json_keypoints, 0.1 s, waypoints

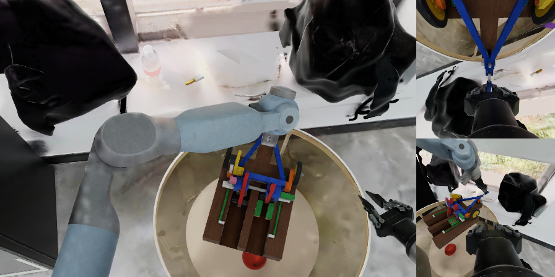R 525 -221 266, 56 57 -61, 77 -63 12, 20. L 748 58 164, 58 6 -81, -11 99 0, 16. Camera 129 17 1232, 37 15 -92, 39 -92 0
{"right": {"points": [458.3, -289.2, 339.4, 509.7, -208.9, 263.9, 540.2, -233.8, 268.6]}, "left": {"points": [678.2, 50.4, 261.2, 745.9, 75.7, 163.7, 749.8, 40.2, 163.8]}}

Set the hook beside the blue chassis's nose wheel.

{"right": {"points": [458.2, -289.1, 339.1, 509.6, -208.9, 263.4, 539.9, -233.8, 268.0]}, "left": {"points": [678.3, 50.3, 260.8, 745.4, 82.6, 163.7, 751.3, 34.3, 163.9]}}
